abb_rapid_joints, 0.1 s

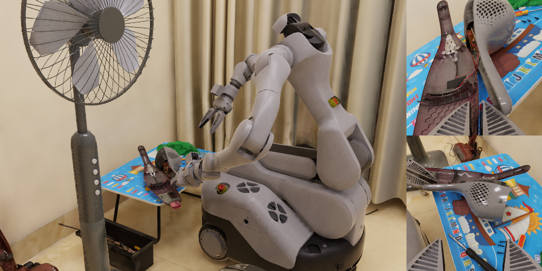R joints 15 -79 -83 -126 55 -33 28, 457 -74 198, 21 64 -74, 95 -30 0, 79. L joints 96 58 7 -120 -22 7 9, 400 239 37, 77 -29 -56, -51 -81 -29, 13. Camera -689 1515 875, 56 -76 -34, -81 -59 0
T_ROB_R: MoveAbsJ [15.3,-78.7,-82.7,-126.2,55.0,-32.9,27.8], vmax, fine, tool0;
T_ROB_R: g_MoveTo 79.3;
T_ROB_L: MoveAbsJ [95.8,57.9,6.8,-119.6,-21.7,7.0,8.6], vmax, fine, tool0;
T_ROB_L: g_MoveTo 13.4;

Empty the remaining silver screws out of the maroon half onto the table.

T_ROB_R: g_MoveTo 80.5;
T_ROB_L: MoveAbsJ [97.2,58.4,5.4,-120.6,-22.2,7.3,8.6], vmax, fine, tool0;
T_ROB_L: g_MoveTo 14.3;
